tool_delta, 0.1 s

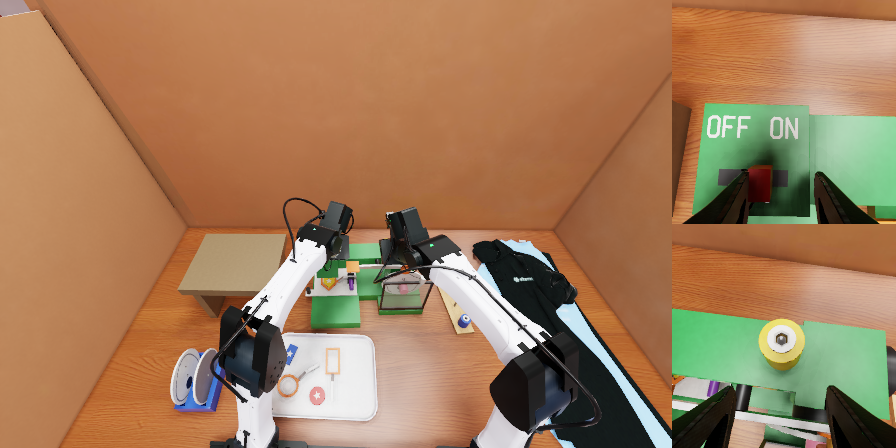R 141 600 489, -10 73 67, 99 0 15, 51. L -35 626 512, -1 82 58, 100 0 1, 36. Camera 863, -2 71 70, 100 3 0

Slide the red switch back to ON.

R500500500500500500501 L498507504499499500499
